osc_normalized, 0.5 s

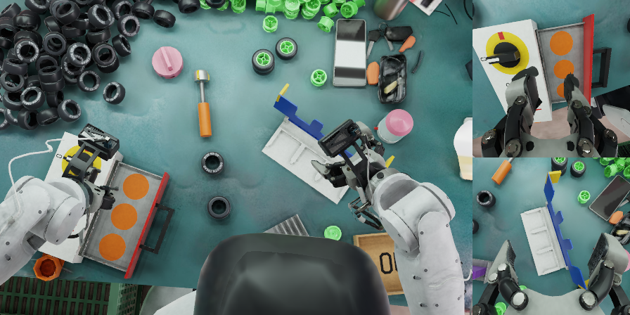R 399 -145 177, 59 47 -66, 66 -75 6, 107. L 288 302 157, 27 -14 -95, -40 -92 2, 33. Camera 167 31 1299, 17 1 -99, 7 -100 0

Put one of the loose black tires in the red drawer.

[-0.151, 0.269, -0.127, -0.056, 0.034, 0.373, -0.60, 0.217, 0.343, 0.207, -0.039, -0.091, -0.094, 0.43]
